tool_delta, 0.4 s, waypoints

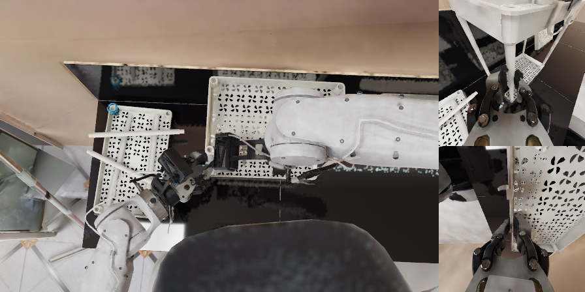R 112 789 141, -2 100 1, 5 0 100, 6. L -19 881 151, 74 17 65, 66 -5 -75, 10. Camera 1064, 0 98 20, 100 0 0

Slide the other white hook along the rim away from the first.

R470500502500499500497 L500500500500500500490
